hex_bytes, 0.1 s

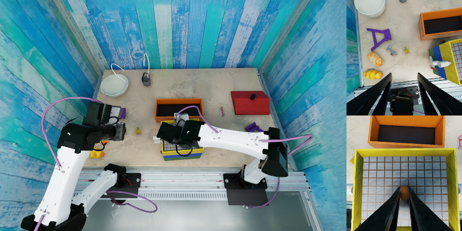R 22 690 291, -3 87 50, 100 0 6, 16. L -248 615 283, 6 88 47, 99 0 -12, 51. Camera 852, -2 87 49, 100 2 0

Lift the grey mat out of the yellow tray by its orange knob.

83880779B800800800FFF7E785081C7CF8228D772C
